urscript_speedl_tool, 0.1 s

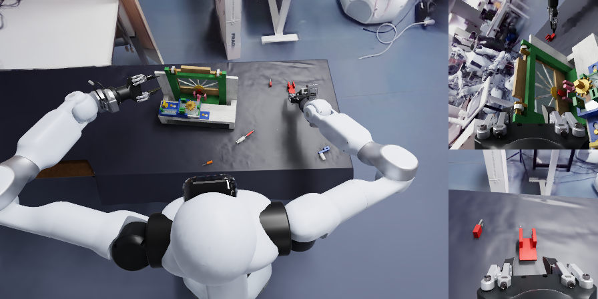R 326 1131 695, -7 69 72, 99 -2 12, 44. L -269 880 592, 71 40 57, 3 80 -60, 45. Camera 1167, -1 94 34, 100 1 0

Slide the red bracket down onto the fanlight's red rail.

speedl(in_tool([0.010, 0.003, 0.037, 0.06, -0.03, 0.06]), a=5) # right
rq_move(129) # right
speedl(in_tool([0.000, 0.000, 0.000, 0.00, 0.00, 0.00]), a=5) # left
rq_move(124) # left
